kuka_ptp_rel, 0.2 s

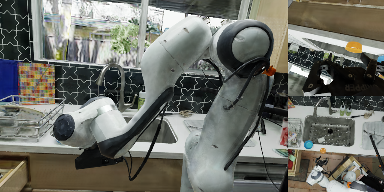R joints 30 -17 3 -153 -60 110 114, 401 27 76, 35 -75 -56, 78 57 -28, 88. Camera -127 486 473, 60 -77 -24, -77 -63 10

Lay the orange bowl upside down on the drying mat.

PTP_REL {A1 1.39, A2 1.84, A3 -0.77, A4 -0.63, A5 -4.95, A6 -0.11, A7 7.46}
